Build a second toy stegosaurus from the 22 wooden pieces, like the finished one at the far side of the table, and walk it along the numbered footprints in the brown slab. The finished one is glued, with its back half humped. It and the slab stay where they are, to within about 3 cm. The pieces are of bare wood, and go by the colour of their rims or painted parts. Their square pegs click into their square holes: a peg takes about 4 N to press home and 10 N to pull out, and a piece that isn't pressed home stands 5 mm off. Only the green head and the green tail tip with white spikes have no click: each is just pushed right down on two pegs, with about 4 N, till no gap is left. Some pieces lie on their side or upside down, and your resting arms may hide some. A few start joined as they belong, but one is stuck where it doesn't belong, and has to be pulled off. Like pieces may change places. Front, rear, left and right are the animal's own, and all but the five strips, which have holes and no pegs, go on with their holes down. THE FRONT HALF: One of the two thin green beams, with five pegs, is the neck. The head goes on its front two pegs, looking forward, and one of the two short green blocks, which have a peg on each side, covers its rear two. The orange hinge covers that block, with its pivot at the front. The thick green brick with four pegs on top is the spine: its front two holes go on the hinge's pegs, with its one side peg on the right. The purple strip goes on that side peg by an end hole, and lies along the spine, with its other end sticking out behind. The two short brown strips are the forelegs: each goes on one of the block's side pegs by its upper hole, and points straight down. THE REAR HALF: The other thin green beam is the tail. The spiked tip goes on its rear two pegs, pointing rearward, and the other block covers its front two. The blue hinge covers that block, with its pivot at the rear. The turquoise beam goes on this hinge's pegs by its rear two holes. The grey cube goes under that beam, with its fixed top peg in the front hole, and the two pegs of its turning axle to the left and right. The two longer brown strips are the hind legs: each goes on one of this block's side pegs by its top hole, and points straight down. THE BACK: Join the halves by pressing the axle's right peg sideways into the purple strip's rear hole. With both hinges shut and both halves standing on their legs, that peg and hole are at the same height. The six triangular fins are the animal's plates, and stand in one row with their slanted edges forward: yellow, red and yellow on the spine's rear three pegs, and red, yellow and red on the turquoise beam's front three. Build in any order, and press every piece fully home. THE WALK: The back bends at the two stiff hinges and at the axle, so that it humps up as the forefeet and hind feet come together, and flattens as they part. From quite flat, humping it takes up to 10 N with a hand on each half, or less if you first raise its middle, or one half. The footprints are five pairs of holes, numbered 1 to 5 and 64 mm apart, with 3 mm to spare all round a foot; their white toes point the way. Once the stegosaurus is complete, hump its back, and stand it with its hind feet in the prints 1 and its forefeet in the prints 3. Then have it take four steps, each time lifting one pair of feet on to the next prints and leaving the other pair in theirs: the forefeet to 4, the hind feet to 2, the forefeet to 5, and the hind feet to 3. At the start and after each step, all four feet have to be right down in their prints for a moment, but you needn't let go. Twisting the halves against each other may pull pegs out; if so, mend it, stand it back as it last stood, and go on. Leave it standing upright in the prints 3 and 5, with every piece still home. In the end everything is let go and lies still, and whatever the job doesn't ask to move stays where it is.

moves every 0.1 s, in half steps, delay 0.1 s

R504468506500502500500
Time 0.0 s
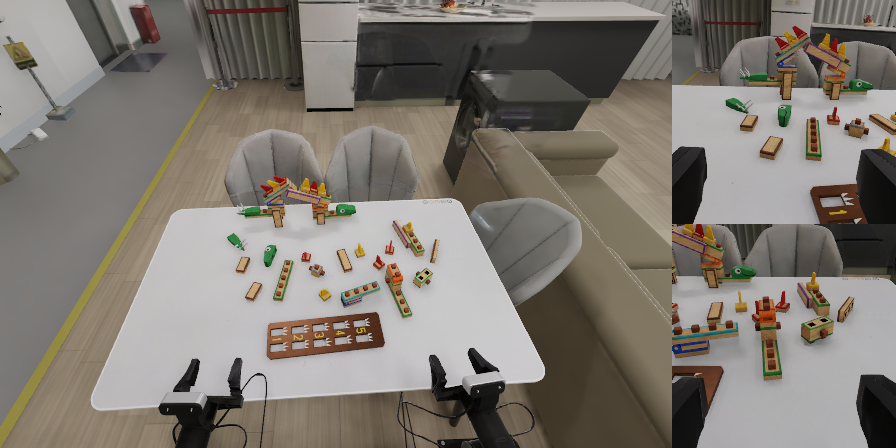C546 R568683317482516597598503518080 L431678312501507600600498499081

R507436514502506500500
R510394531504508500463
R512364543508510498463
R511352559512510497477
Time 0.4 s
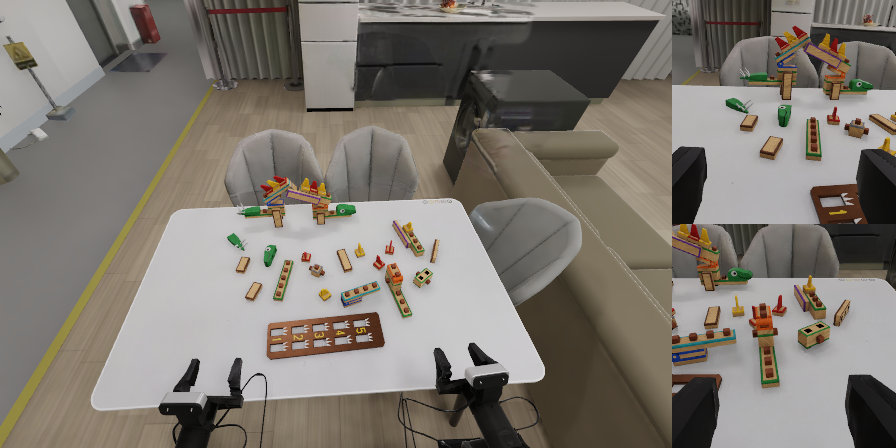C546 R569672321485519597599503515048 L431678312501507600600498499081

R509352569514508497495
R506362580514508497500
R506368588514506497500
R503376598512506495500
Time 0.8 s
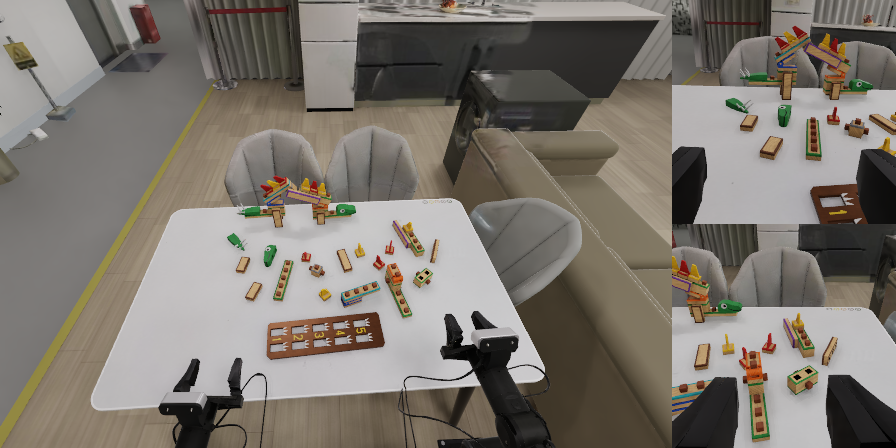C546 R569653333489516598599502511044 L431678312501507600600498499081

R503382604514504495500
R501400598514502495500
R502414588514502497500
R502424580512502497500
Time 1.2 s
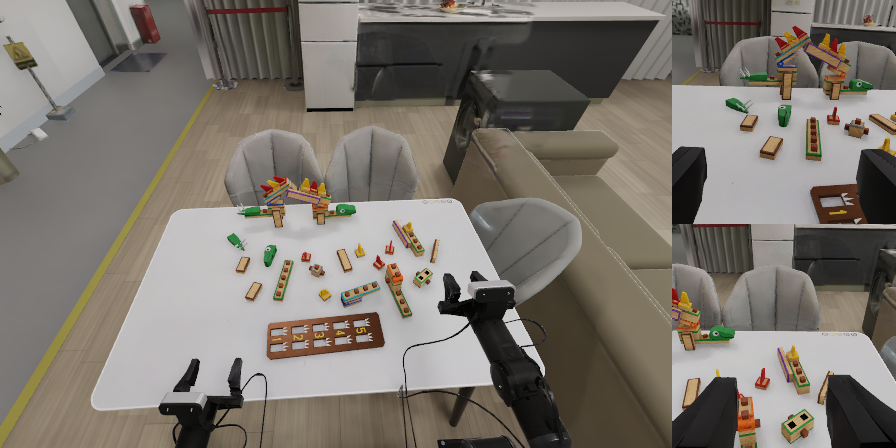C546 R569642350490515598600500510044 L431678312501507600600498499081

R503436552512502497500
R503438554514500497500
R503438562514500497500
R502434574514498497500
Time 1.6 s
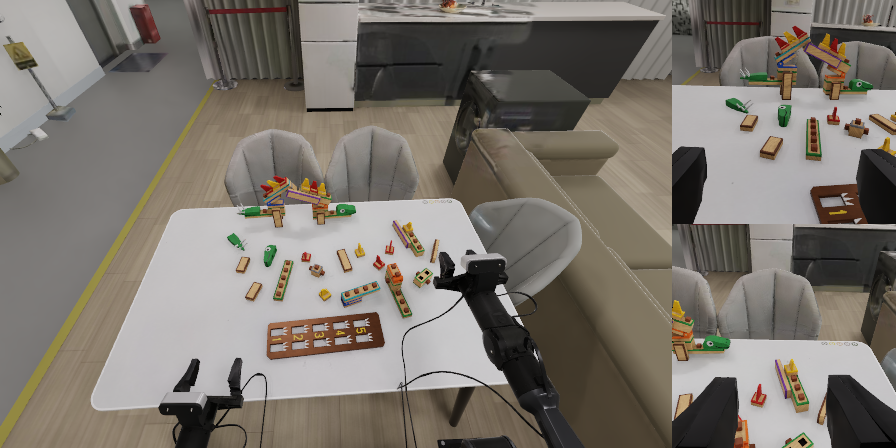C546 R568638362491516598600498509044 L431678312501507600600498499081

R503440550514498499500
R503442550514498499500
R505444560514496499500
R504442572516496499500
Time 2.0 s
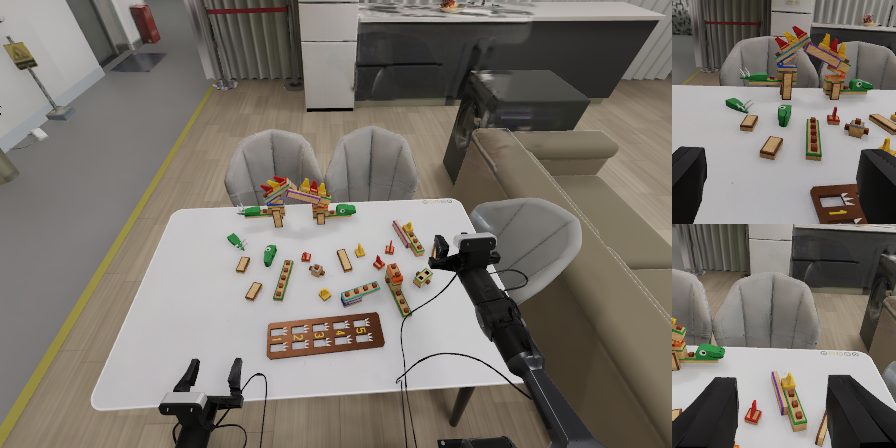C546 R568637374491516598599497510044 L431678312501507600600498499081

R504444548516496501500
R502448548514496501500
R503448554514496501500
R505450568514496501500
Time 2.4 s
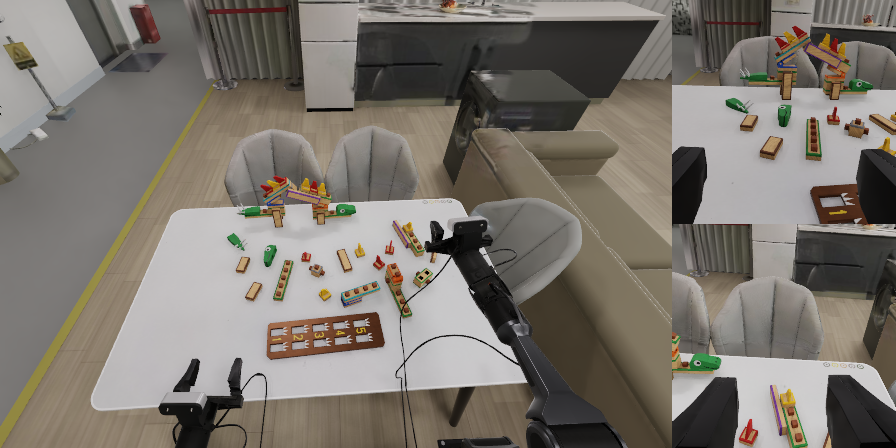C546 R568638386489515598599496512044 L431678312501507600600498499081

R506450544512498501500
R508454542512498501500
R510456549512500501500
R511458561514498501500
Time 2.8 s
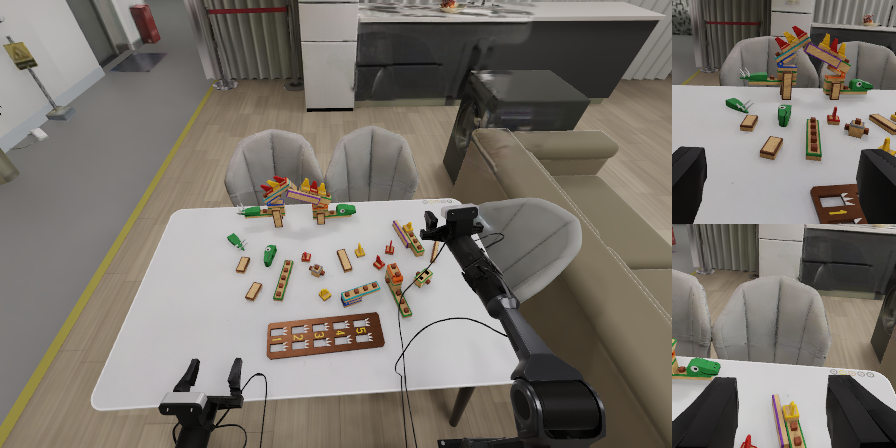C546 R567641398486516598599496515044 L431678312501507600600498499081

R512452537514500501500
R512454535514500501500
R512454541514500501500
R513458553514500501500
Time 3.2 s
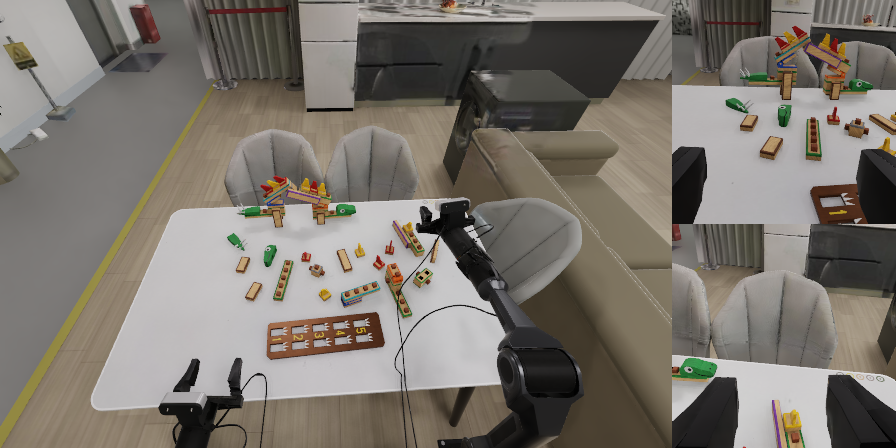C546 R567647408483518597598496518044 L431678312501507600600498499081

R514450533512500501500
R516452531512500501500
R516452535514500503500
R518456545514500503500
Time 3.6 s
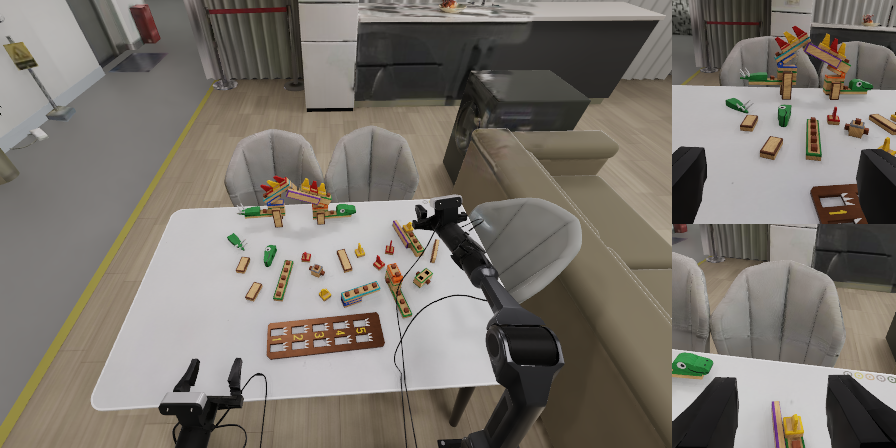C546 R567655418480520596598496521044 L431678312501507600600498499081

R519446529514502501500
R521446527514502501500
R520448531514502501500
R522454539514500503500
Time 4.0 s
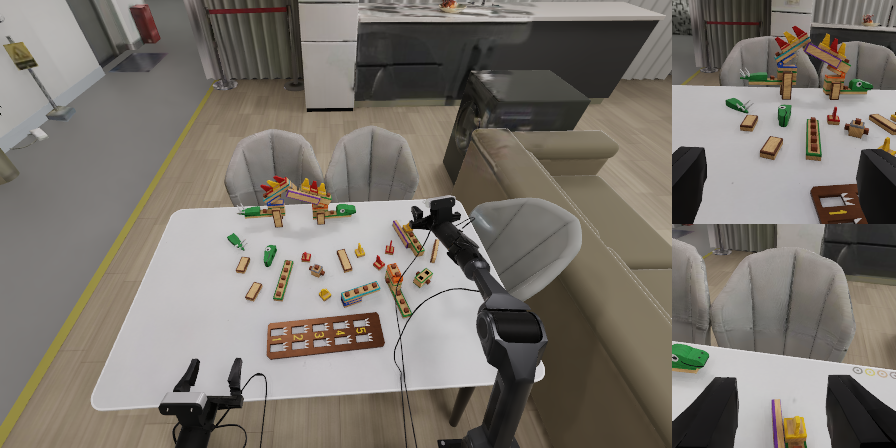C546 R567665426477523595597497524044 L431678312501507600600498499081

R521440525514502503500
R523442523516504501500
R525442527516504501500
R526450535516502501500
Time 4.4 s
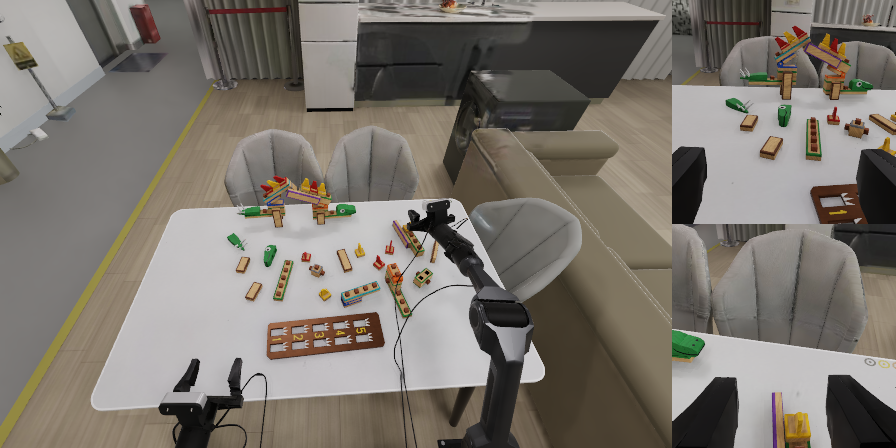C546 R567676433474526593596498528044 L431678312501507600600498499081

R525432523516504503500
R527434521516504501500
R527436525516504501500
R526444531516504501500
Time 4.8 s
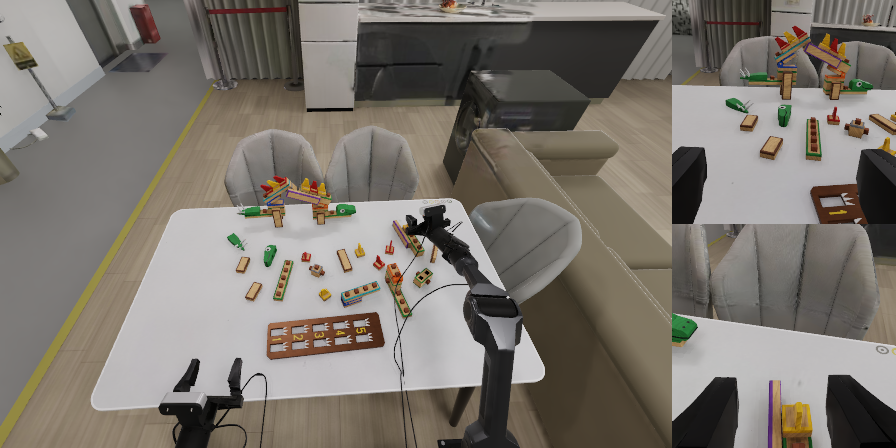C546 R568687438471528591595500531044 L431678312501507600600498499081

R528450533514504503500
R529444529514506503500
R529428525516506501500
R527412523518506501500
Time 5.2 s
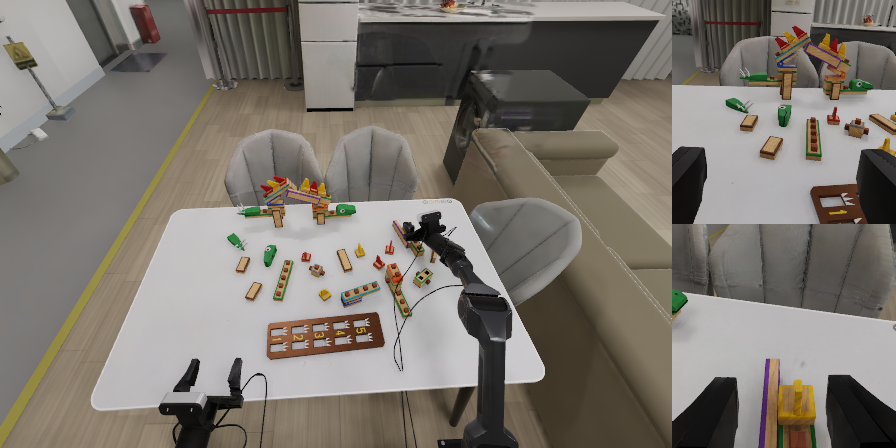C546 R569701441468532589594502533044 L431678312501507600600498499081

R527400521520508501500
R527392521520508501500
R527386519520510501500
R527376517522510501500
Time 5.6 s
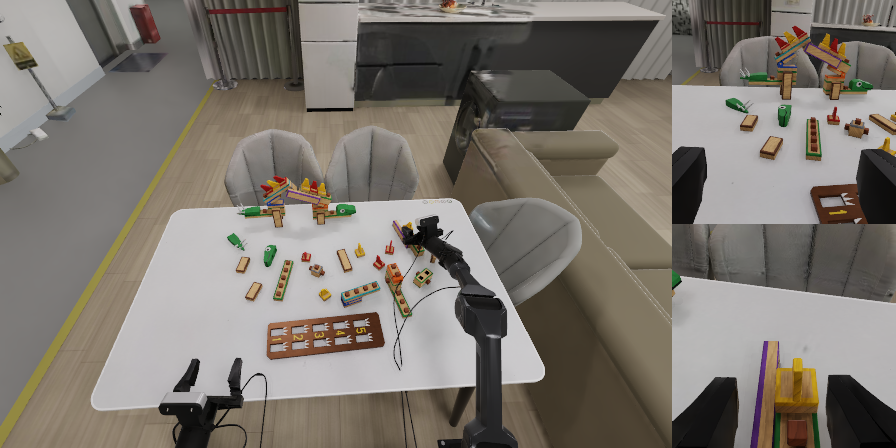C546 R569707443466534588594503535044 L431678312501507600600498499081

R527374517522510501500
R529374519522510499500
R529374519522512499500
R529376519522512499500
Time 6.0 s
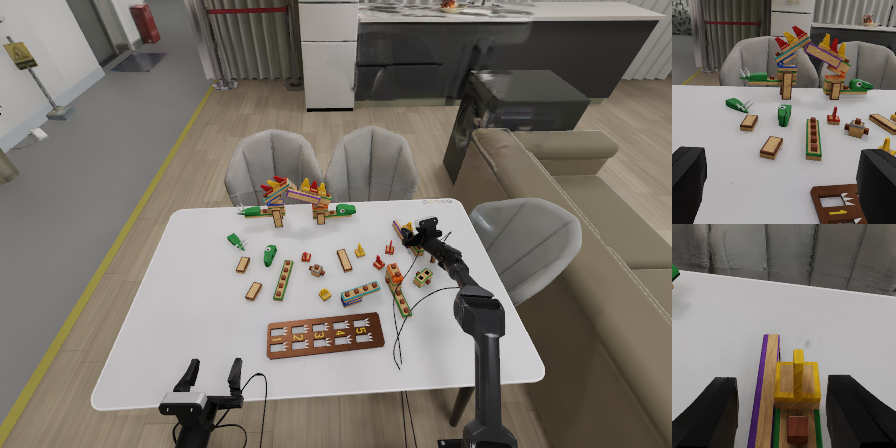C546 R569709443465534587593504536044 L431678312501507600600498499081

R529374519522512501500
R529368519522512501500
R527362517522512501500
R527358517524512499500
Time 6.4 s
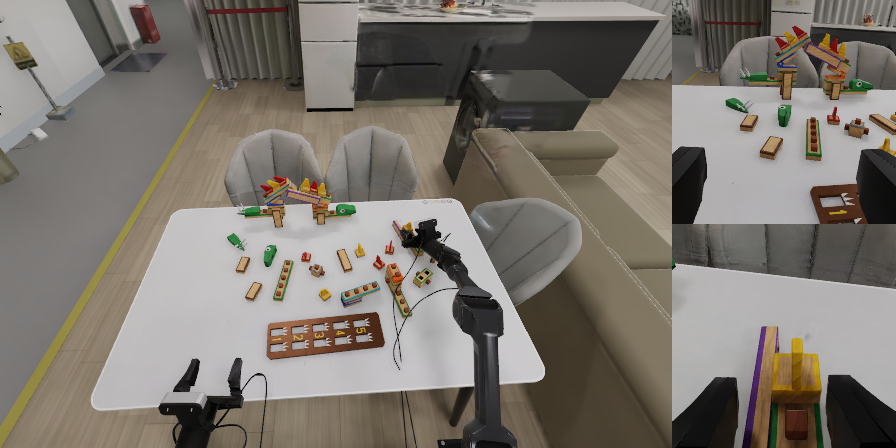C546 R569711444465535587593504536044 L431678312501507600600498499081

R527356517524512499500
R527356517524512499500
R527356515524512499500
R527368513520512499500
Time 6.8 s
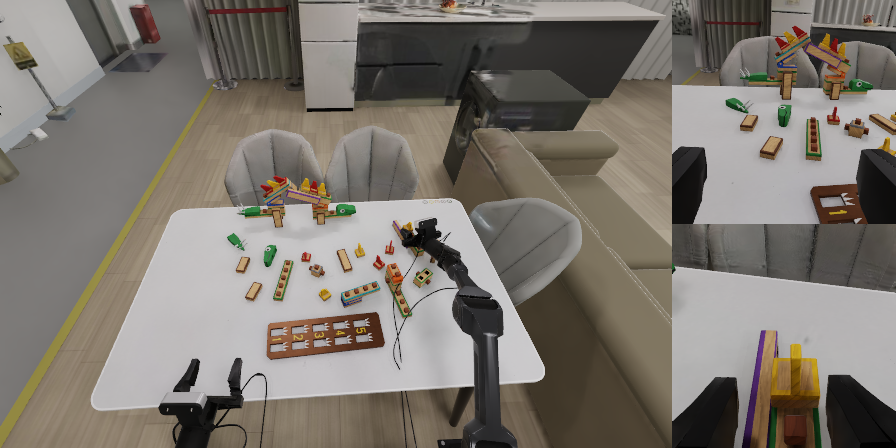C546 R569709445466533588594504535044 L431678312501507600600498499081

R522384509518508499500
R514414505514506501500
R504448502508502500500
R500480500
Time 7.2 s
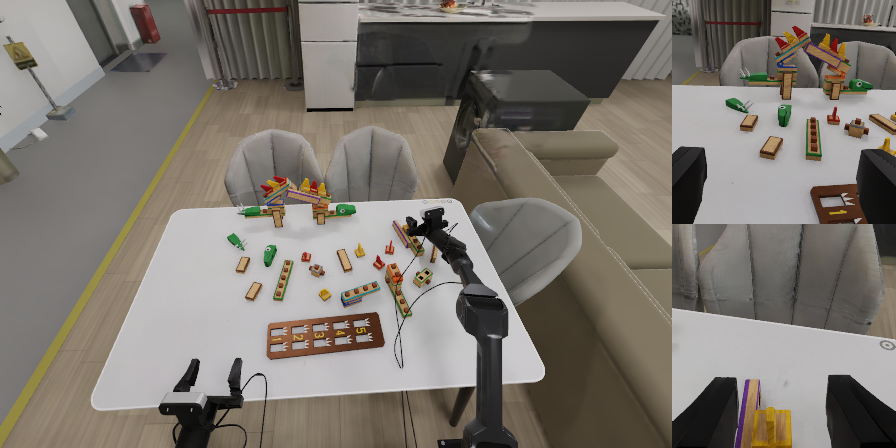C546 R572694447470525592595501531044 L431678312501507600600498499081

hold
hold
hold
hold
R488520499
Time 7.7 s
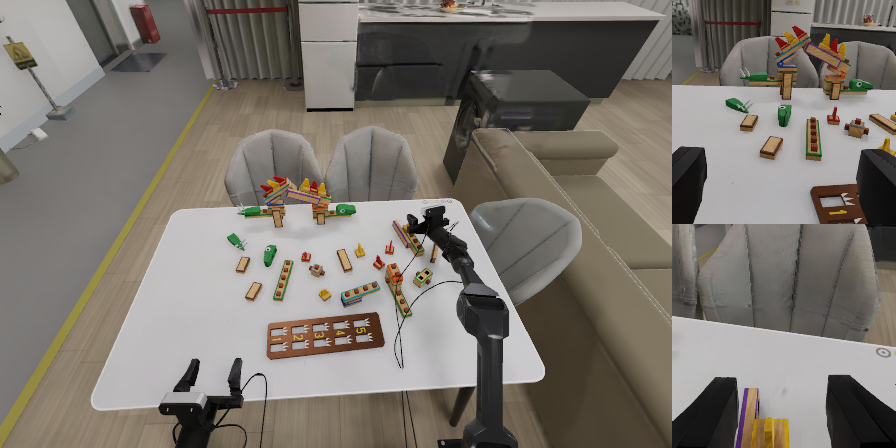C546 R572694447470525592595501531044 L431678312501507600600498499081

R480540501500498500500
R476558501
R474572499
R478566497
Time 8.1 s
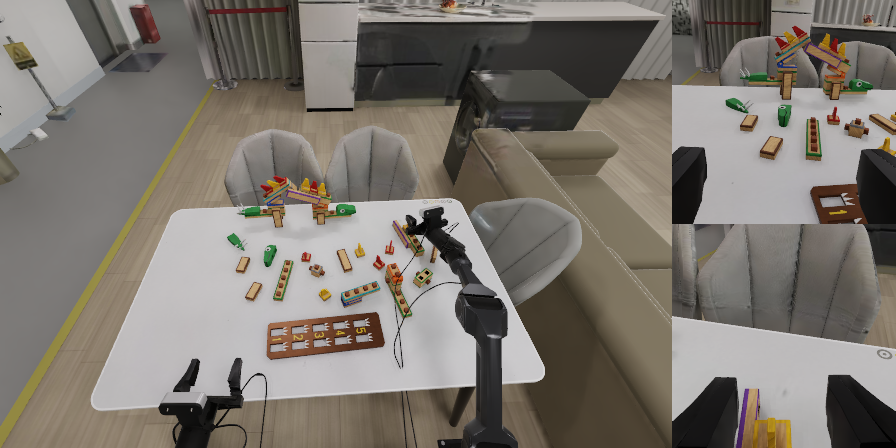C546 R571697447471524592595500530044 L431678312501507600600498499081

R480556505
R479544513
R479536517
R479532517
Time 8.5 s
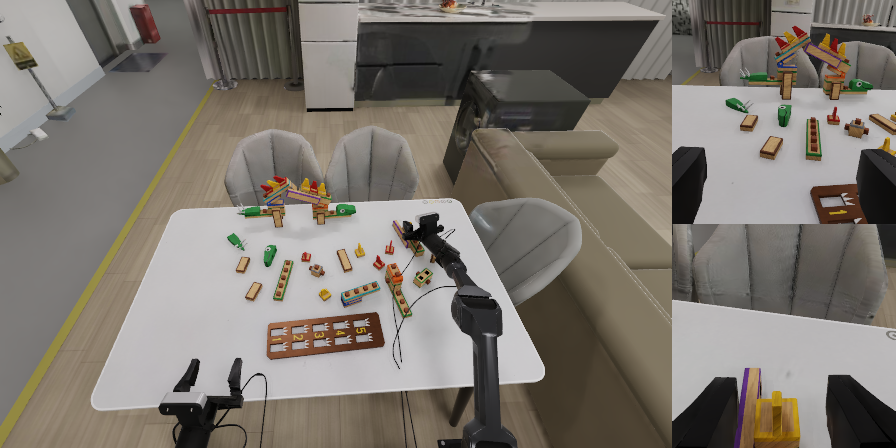C546 R570704448471525592595500530044 L431678312501507600600498499081

R479528513
R482522507
R482522507
R484522509
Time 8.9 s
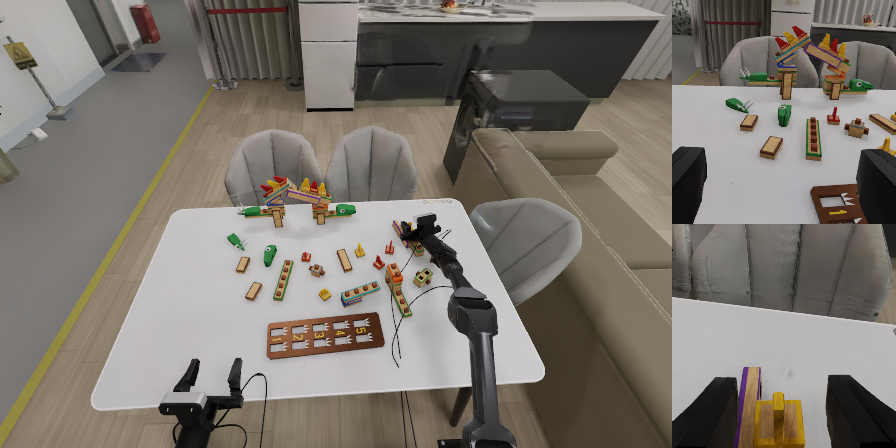C546 R569707450471525592595500530044 L431678312501507600600498499081

R484524509
R484524507
R484520503
R486514501
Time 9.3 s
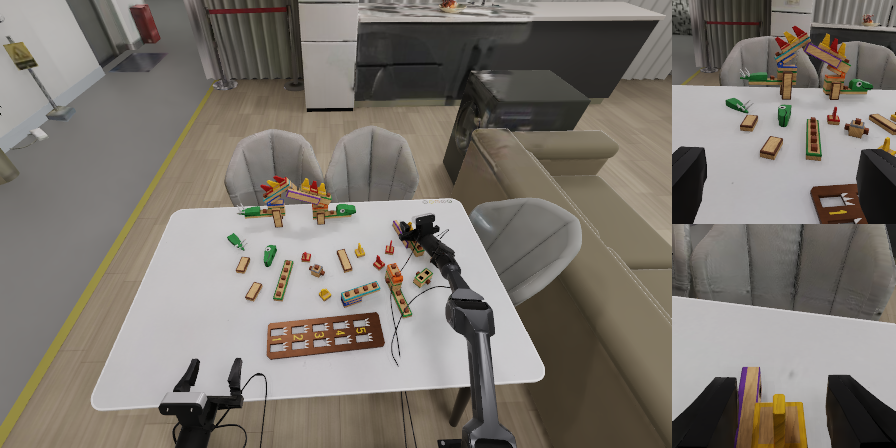C546 R569709452470525592595500530044 L431678312501507600600498499081

R488510499
R488510499
R488510499
R488510499
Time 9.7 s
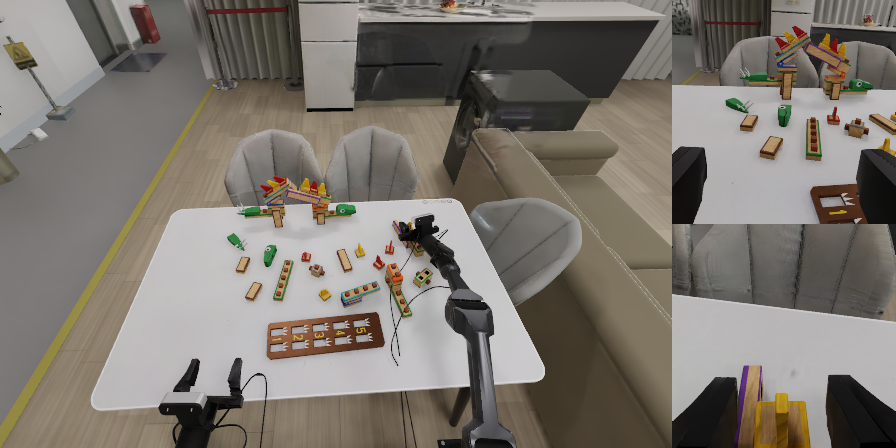C546 R568709452470525592595500531044 L431678312501507600600498499081

R492506500
R496502500
hold
hold
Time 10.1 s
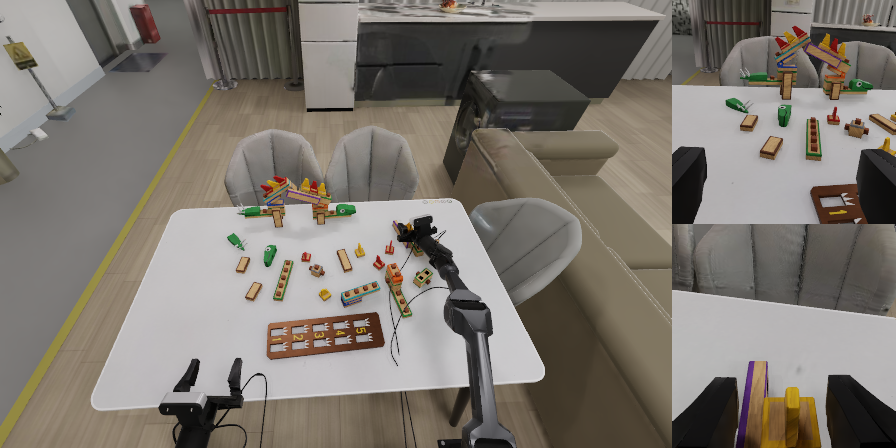C546 R567710452470526592595500531044 L431678312501507600600498499081

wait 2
R500498500500500500460
R500498500500500498460
R500488500500500500471 L504470502502502506500
R500478500500500500491 L506440506503504512500
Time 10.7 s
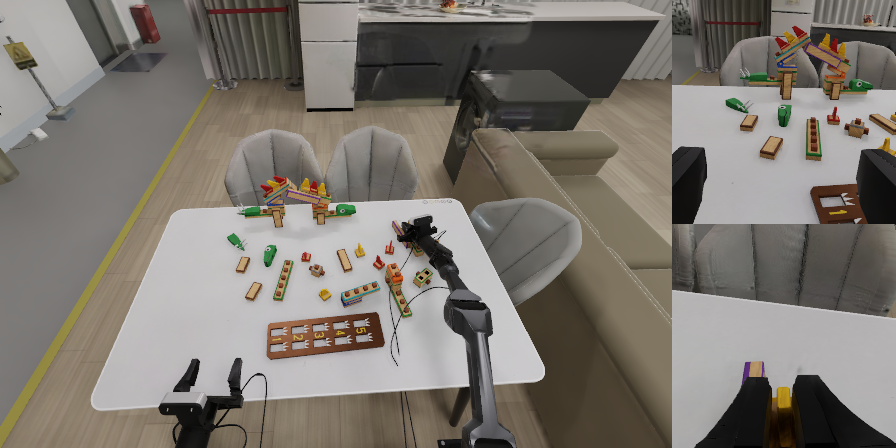C546 R567710451469526592595500532005 L431678312501508600600498499081

R500478500 L508436506503504512500
R500474500 L509412510511506521500
R502468500 L513402513515508529500
R502468500 L513410513515508527500
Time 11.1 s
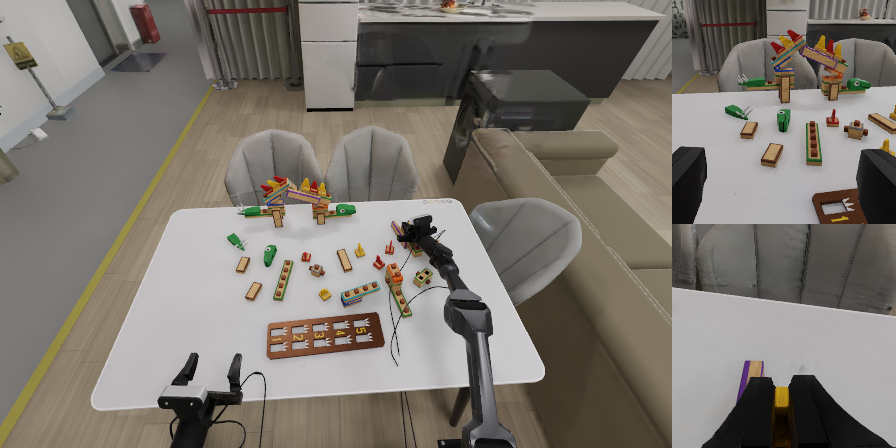C546 R567710451469527591595501532005 L432671314504508600600507496081

R488440493506496494496 L517402517518508531500
R475414485511492487496 L521398521522510535500
R461400476513488483496 L523400521524510535500
R451396470517484479496 L523408519524510531500
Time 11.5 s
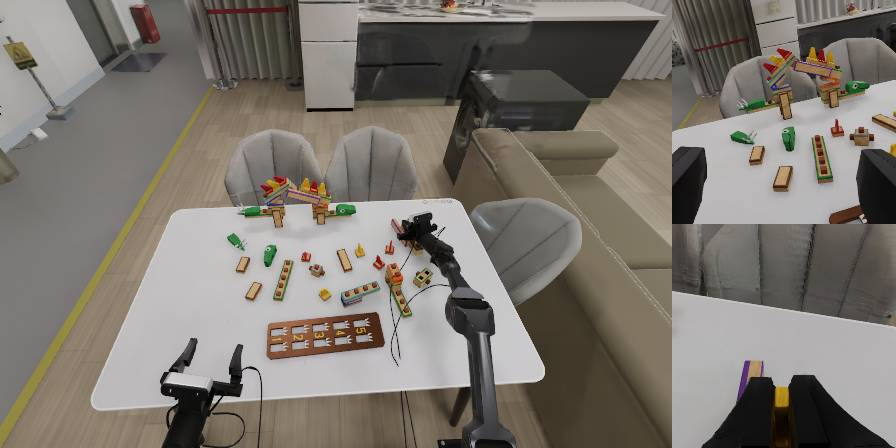C546 R565703450467526591594496535005 L434660317508504600596527491081

R448402467517484477496 L523416517523510527500
R459432474513488483496 L517432511519506519500
R463436472513490485496 L517434511519508519500
R464434466513488485496 L521432513521508521500
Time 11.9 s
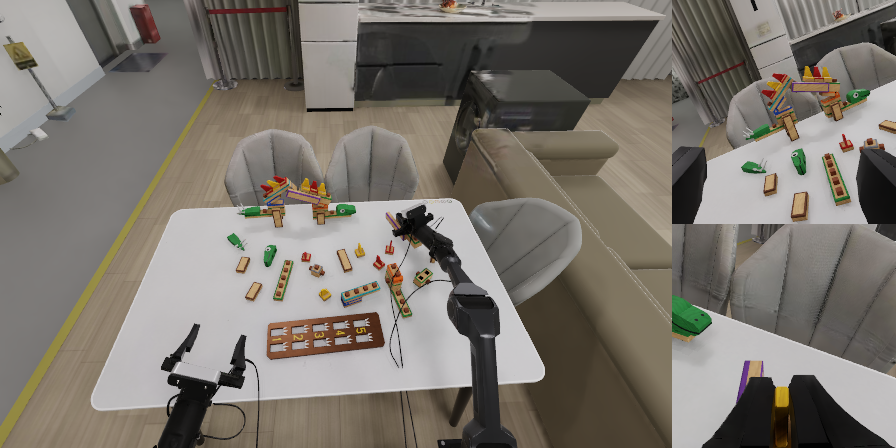C546 R556691445461524589588483543005 L437654320512500599591540490081

R460426458515486483496 L525426515523510523500
R468436468513490489496 L521434511521508517500
R466436464513490487496 L521434511521508517500
R462438458513488485496 L525434511521510519500
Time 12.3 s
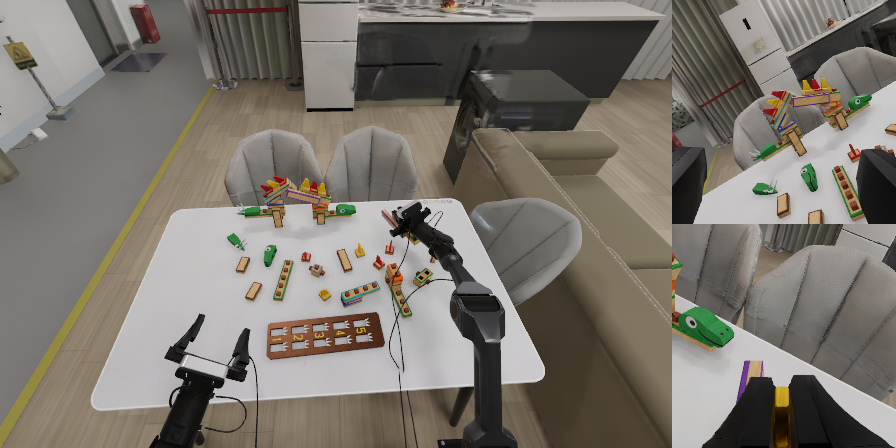C546 R551682440457522587583472548005 L440650322516495599585552489081

R458434450515486483496 L531430514523512521500
R468446462513490489496 L524438509519510515500
R468448458515490487496 L526440509519510515500
R466450452515490487496 L528440509519510515500
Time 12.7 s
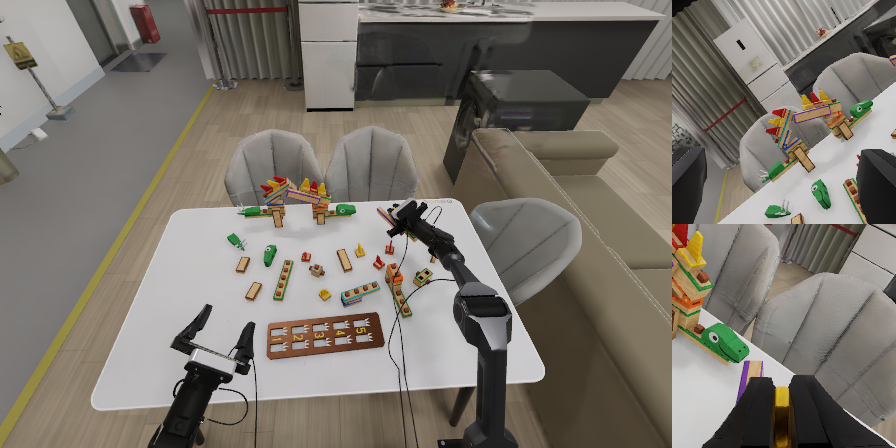C546 R545673434452520585576461552005 L444645325522492597577562488081

R463446442515488483496 L533436512521512517500
R470456456513490489496 L526442507519510513500
R470456454512490491496 L528444507519510513500
R471460446513488489496 L532444510521512515500
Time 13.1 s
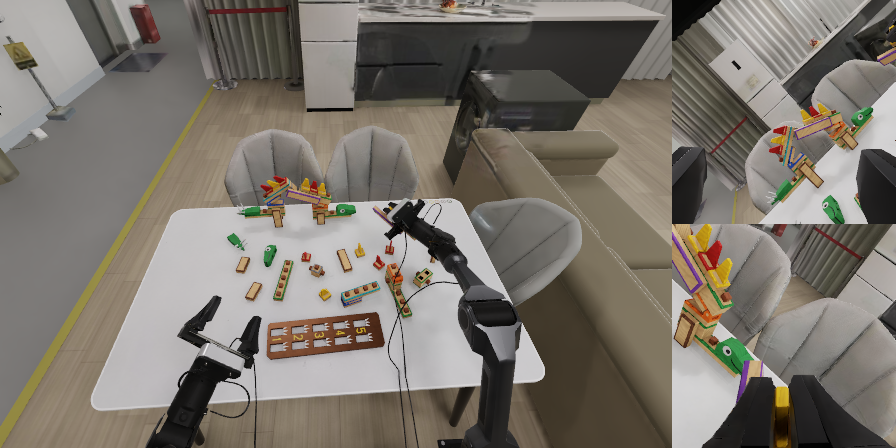C546 R540665426448518583568450554005 L448642327528489595569571488081

R467458438515488485496 L537442512521514517500
R472468455512490491496 L528446505519512511500
R472468451512490491496 L528448505519512511500
R473472443513490489496 L532450506519512511500
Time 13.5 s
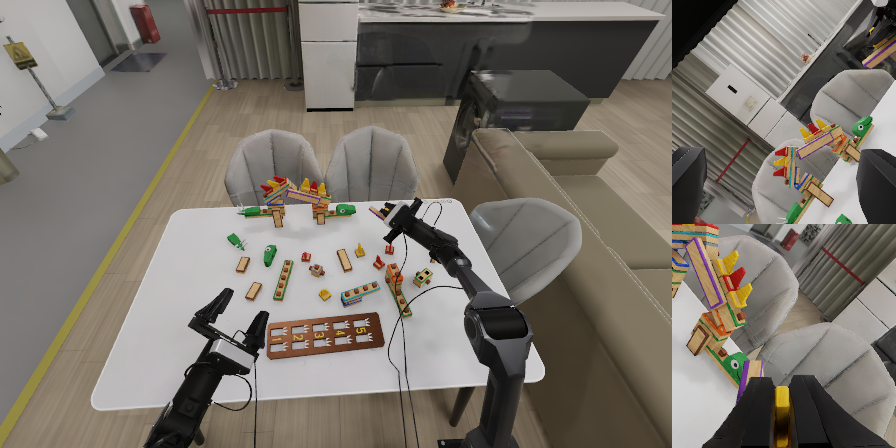C546 R535658417443516581559440554005 L454639329537487592559580488081

R469470432515488487496 L536450510519514511500
R476476451512490493496 L524452505516508507500
R477478449512490493496 L526454503518510507500
R477482443512492491496 L530456506518512509500
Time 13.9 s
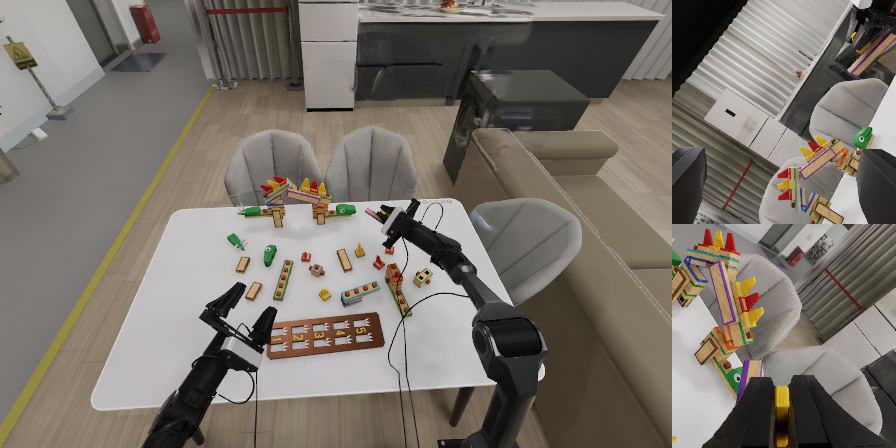C546 R531651407439514578550431552005 L459638331544486589550586489081

R473484433515490487496 L538454508519516511500
R480490451510492493496 L526454503518512507500
R481492449510490493496 L526456501518512507500
R481494443512490493496 L530460504518512507500
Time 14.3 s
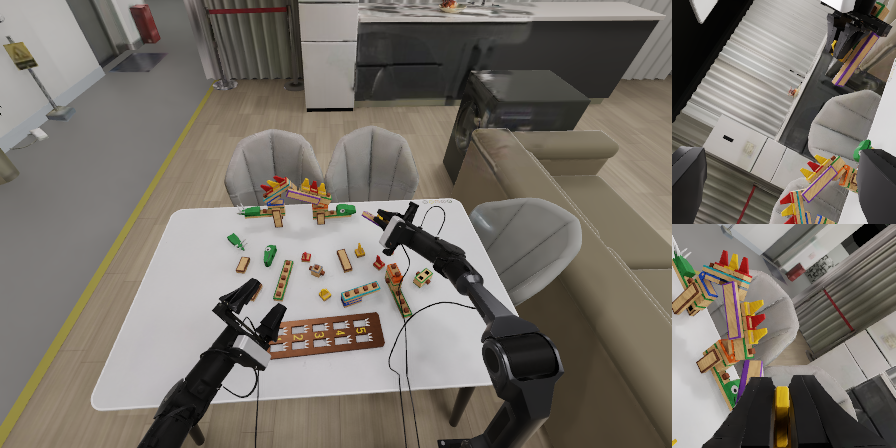C546 R528646397435511575541422547005 L465637332554486583541591489081

R477494431515490489496 L536460506520514509500
R482500451510492493496 L522460505516510503500
R483504449510492493496 L524462501516510503500
R485506443510492493496 L528462501516512505500
